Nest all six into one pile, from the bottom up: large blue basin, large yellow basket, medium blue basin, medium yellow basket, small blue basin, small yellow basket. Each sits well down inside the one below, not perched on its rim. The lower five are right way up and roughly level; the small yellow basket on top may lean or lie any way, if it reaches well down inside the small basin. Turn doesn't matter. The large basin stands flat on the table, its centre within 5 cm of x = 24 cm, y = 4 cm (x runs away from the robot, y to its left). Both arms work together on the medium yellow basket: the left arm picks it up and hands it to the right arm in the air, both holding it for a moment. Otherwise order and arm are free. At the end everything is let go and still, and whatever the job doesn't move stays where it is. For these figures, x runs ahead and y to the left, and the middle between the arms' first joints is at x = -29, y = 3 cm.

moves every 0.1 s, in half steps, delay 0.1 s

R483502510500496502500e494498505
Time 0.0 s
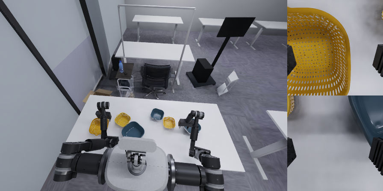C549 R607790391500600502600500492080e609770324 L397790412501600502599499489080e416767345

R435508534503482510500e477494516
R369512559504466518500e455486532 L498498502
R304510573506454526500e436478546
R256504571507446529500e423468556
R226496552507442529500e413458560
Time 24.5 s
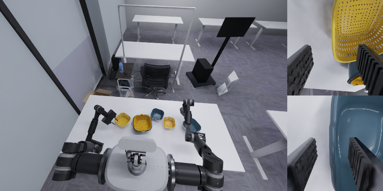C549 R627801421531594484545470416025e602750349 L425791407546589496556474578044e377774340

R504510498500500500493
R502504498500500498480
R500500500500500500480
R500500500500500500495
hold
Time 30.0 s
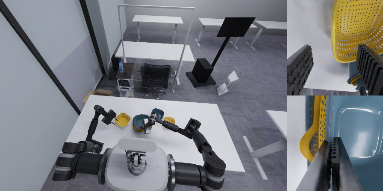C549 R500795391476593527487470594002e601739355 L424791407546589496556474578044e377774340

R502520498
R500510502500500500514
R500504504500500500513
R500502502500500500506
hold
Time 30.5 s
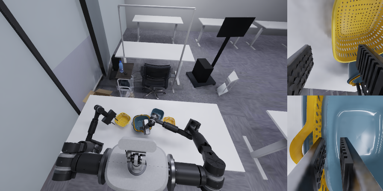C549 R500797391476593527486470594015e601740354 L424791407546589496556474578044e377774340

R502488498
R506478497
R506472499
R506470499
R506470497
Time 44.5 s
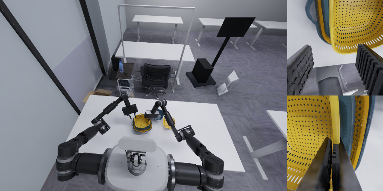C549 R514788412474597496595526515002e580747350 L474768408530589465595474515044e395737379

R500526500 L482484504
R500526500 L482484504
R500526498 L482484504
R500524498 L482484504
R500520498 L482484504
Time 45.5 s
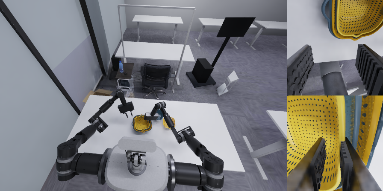C549 R514796412474597496595526515015e582749349 L465760408530589465595474515044e389734381

R504478500 L482484504
R504472502 L482484502
R504472502 L480484502
R504472504 L480484502
R504472504 L482484502
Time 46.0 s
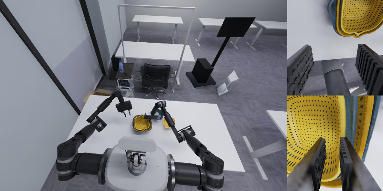C549 R514790412474597496595526515015e582748350 L460756409530589465595474515044e386733381

R502470502500500500530 L482484502
R504470502500500500530 L482482502
R502482502502500500515 L490490501
R500494502 L498496502
L500500500
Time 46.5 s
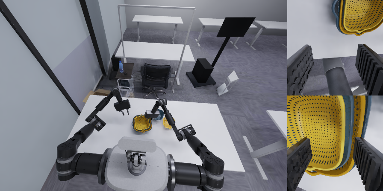C549 R515785412474597496595526515045e583745352 L457753409530589465595474515044e384732382

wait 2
R502500502504494498500e502496504
R507502507513476491500e515486511
R516506517524454482500e530470521
R528508523534438473500e545458528
R543512528535428465500e555448531
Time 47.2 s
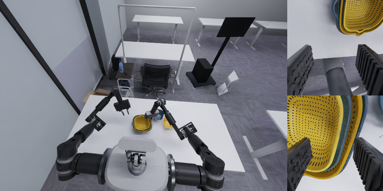C549 R518786415486599506588510547045e588740355 L457753409530589465595474515044e384732382

R559518531532424461500e559442531
R569518530526428459500e559440529
R573518525520438460500e554442523
R564514522515450466500e542452518
R544508516508470479500e527470509
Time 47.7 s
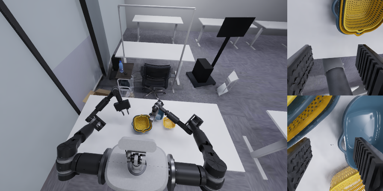C549 R533791421509596525540473587045e600729361 L457753409530589465595474515044e384732382

R521502508503490492500e513486505
R504498502
R500500500
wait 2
R504500500500498500500e506500499
R510502501498488500500e518502496
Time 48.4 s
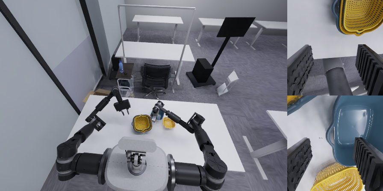C549 R535791422511596527535470589045e605726361 L457753409530589465595474515044e384732382

R518506502498476500500e533502493
R528508501498468502500e549502489
R538508500498462502500e561504484
R544506500500458500500e569504481
R546506498502456500500e570502477
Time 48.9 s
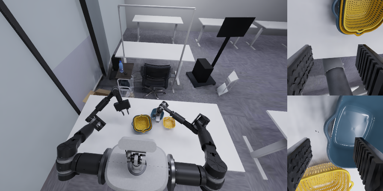C549 R542792422501596528504472596045e615726359 L457753409530589465595474515044e384732382

R548504493504456502500e572500475
R547502492504458500500e570498473
R543500492504460500500e562496474
R533498493504466500500e552496477
R529500493504476500500e538498480
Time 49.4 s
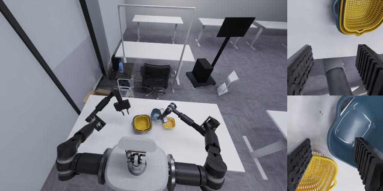C549 R551792420489595529467469589045e630726353 L457753409530589465595474515044e384732382

R518500494502488500500e525498488
R510502497e510500495
hold
hold
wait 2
R496510502500500500488
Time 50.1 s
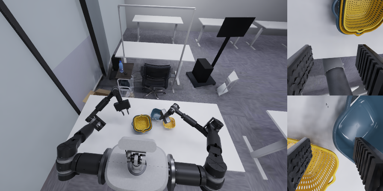C549 R553792420488595529462468587045e634726351 L457753409530589465595474515044e384732382

R494520505500502500488
R492526505500502500494
R492526505
R494526505500502500500
R494526505
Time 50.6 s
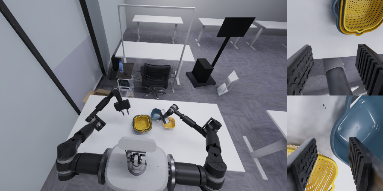C549 R552797421488594530463467587033e632728351 L457753409530589465595474515044e384732382

R494526505
R497526506
R497522506500500500485
R496518504500500500485
R498510502500500500476
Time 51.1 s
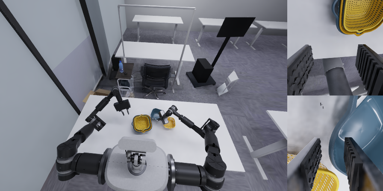C549 R551803423488594531464467587020e630730351 L457753409530589465595474515044e384732382

R500504500498500500480
R500502500500500500495
hold
hold
hold
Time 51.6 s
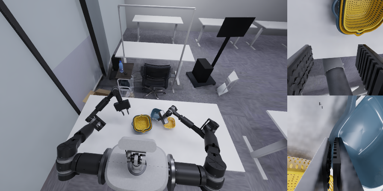C549 R551804423488594531463467587003e630730351 L457753409530589465595474515044e384732382

R500488498
R500476498
R498470502
R500470504
R500470502
R500470502
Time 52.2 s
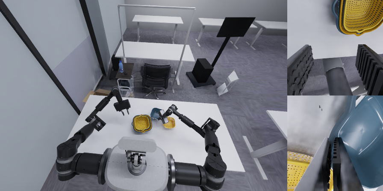C549 R550798423488595530463467587003e630728352 L457753409530589465595474515044e384732382

R500470502
R500468502
R500468502
R500468504
R500470502
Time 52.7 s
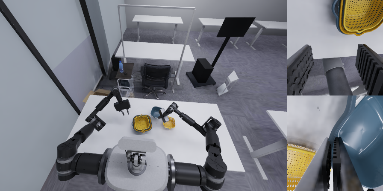C549 R550790423488595530463467587003e631725353 L457753409530589465595474515044e384732382

R500470502
R500470502
R500468504
R500468502
R500470502
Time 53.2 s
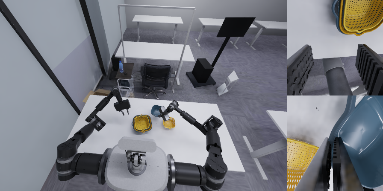C549 R550783423488594530463467587003e631721355 L457753409530589465595474515044e384732382

R500470502
R500470502
R498480502
R498492502
hold
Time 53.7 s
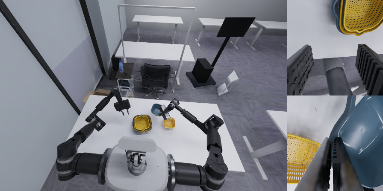C549 R550778423488594531463467587003e629719356 L457753409530589465595474515044e384732382

hold
R449502475498482500498e475508508
R341504409498442500498e422528523
R265498349500414500498e378540530
R302492358500428502498e390534522
R405492431500468504498e447516509
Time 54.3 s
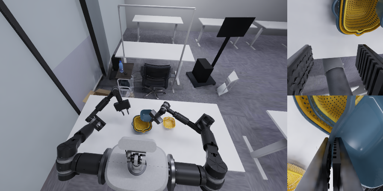C549 R514777400475595521427467560003e617723359 L457753409530589465595474515044e384732382

R478498484500494502498
hold
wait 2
R500512498
R502522498
R502526498500502500498
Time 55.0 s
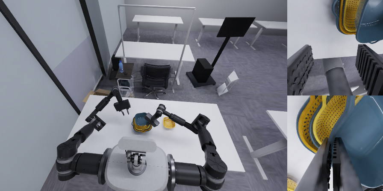C549 R512778398474594521426467559003e612726360 L457753409530589465595474515044e384732382

R502526498500504500498
R502526496
R502526498498502498498
R502528498
R500526498500502500498
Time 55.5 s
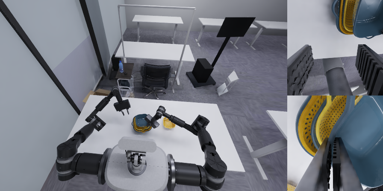C549 R513785398476595521427468561003e612729358 L457753409530589465595474515044e384732382

R500526498
R500526498
R502526498
R502528498
R500524500
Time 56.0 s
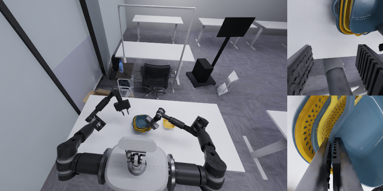C549 R513791397475594522428467561003e612732357 L457753409530589465595474515044e384732382

R500520500
R498510500500500500514
R498504500500500500512
R498500500500500500505
hold
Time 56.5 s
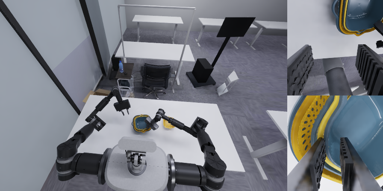C549 R513794398475595522428467561015e612733356 L457753409530589465595474515044e384732382

R502488498
R502476498
R502472498
R502472498
R504472500
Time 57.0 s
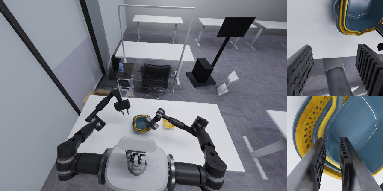C549 R513790397475595521428467561015e612731357 L457753409530589465595474515044e384732382

R504470500
R504470498500500500529
R504470498500500500529
R502482500500500500515
R500494502
